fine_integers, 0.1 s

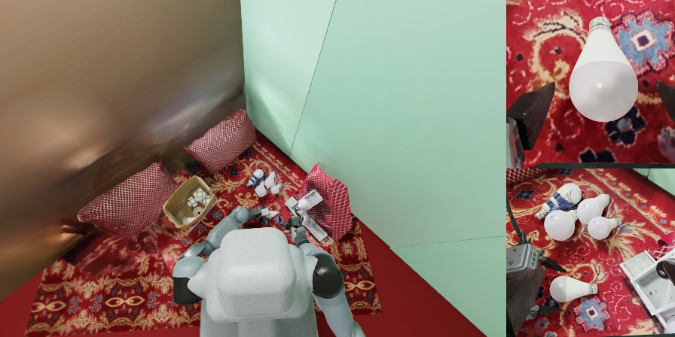R 294 -207 224, 79 14 -60, 17 -99 -2, 101. L 331 -116 29, 12 -63 -77, -98 -18 0, 84. Camera 42 2 1484, 40 -2 -91, -6 -100 -1
29390,-20703,22406,-27182,-2137,-13662,10140,33146,-11645,2864,20053,-16681,7236,8445

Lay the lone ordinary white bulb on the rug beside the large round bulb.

29390,-20703,22406,-27182,-2137,-13662,10140,33213,-12037,2393,20060,-16668,7258,7983
